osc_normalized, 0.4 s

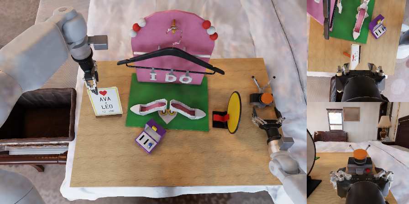R 636 -418 112, 97 11 -22, 11 -99 0, 100. L 537 324 325, -13 -4 -99, -96 -25 14, 66. Camera 167 26 1077, 40 8 -91, 14 -99 -2

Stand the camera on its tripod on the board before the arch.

[0.108, 0.010, -0.024, 0.000, 0.000, 0.000, -1.00, 0.000, 0.000, 0.000, 0.000, 0.000, 0.000, -0.31]
